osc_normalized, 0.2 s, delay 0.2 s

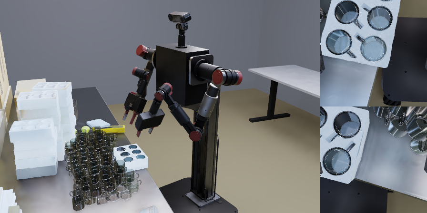R 319 -165 212, 49 3 -87, 8 -100 1, 69. L 346 73 223, 2 -50 -87, -100 -3 0, 69. Base. Camera 1165 1460 964, -52 -78 -34, -83 55 0

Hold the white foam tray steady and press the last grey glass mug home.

[0.000, 0.000, 0.000, 0.000, 0.000, 0.000, -0.99, 0.000, 0.000, 0.000, 0.003, 0.002, -0.001, -1.00, 0.000, 0.000, 0.000]
